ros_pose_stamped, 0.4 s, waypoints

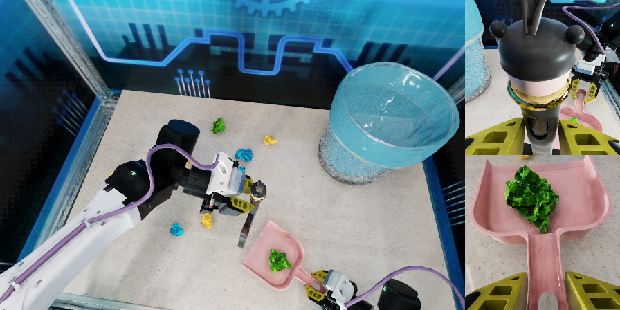R 199 -198 53, 42 76 -50, 86 -50 -5, 25. L 327 -18 270, -8 -94 -33, -100 8 2, 23. Camera 174 -8 763, 45 7 -89, 13 -99 -1
right_pose: {position: {x: 0.1995, y: -0.1983, z: 0.0535}, orientation: {x: -0.758, y: -0.421, z: -0.422, w: 0.265}}
right_gripper: {position: 0.0247}
left_pose: {position: {x: 0.3271, y: -0.0179, z: 0.2702}, orientation: {x: 0.557, y: -0.595, z: 0.386, w: 0.433}}
left_gripper: {position: 0.0228}

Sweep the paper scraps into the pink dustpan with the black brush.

right_pose: {position: {x: 0.2007, y: -0.1974, z: 0.0549}, orientation: {x: -0.760, y: -0.419, z: -0.424, w: 0.259}}
right_gripper: {position: 0.0000}
left_pose: {position: {x: 0.3295, y: -0.0149, z: 0.2674}, orientation: {x: 0.561, y: -0.591, z: 0.383, w: 0.434}}
left_gripper: {position: 0.0000}
